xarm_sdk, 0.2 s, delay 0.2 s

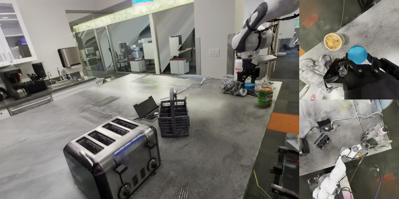R 403 -517 141, -1 -1 -100, 55 84 -1, 72. Camera 228 579 504, 62 -70 -36, -77 -62 -14
arm.set_servo_cartesian([403.5, -516.5, 141.1, -179.5, 0.0, 146.9])
arm.set_gripper_position(698)

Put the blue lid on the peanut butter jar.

arm.set_servo_cartesian([353.3, -548.2, 158.6, -179.9, 0.0, 148.4])
arm.set_gripper_position(310)
